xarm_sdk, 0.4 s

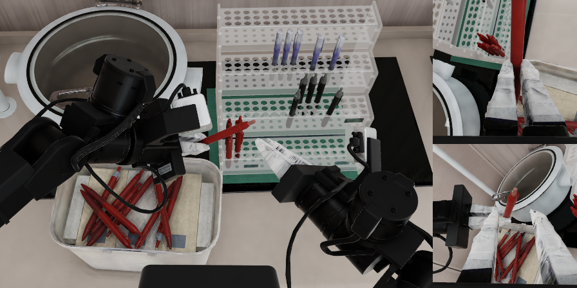R 321 -83 317, 81 58 -9, 36 -62 -70, 34. L 352 12 270, 37 -68 -63, -93 -25 -28, 9. Camera -1 -4 854, 52 -1 -86, 0 -100 2
right.set_servo_cartesian([320.7, -82.7, 317.4, -97.7, -44.9, -48.9])
right.set_gripper_position(285)
left.set_servo_cartesian([352.4, 11.6, 269.9, -155.9, -46.4, -93.1])
left.set_gripper_position(75)

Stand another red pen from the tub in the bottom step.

right.set_servo_cartesian([320.7, -82.5, 318.4, -97.2, -44.7, -49.3])
right.set_gripper_position(282)
left.set_servo_cartesian([350.8, -9.1, 276.9, -161.7, -52.5, -84.8])
left.set_gripper_position(0)
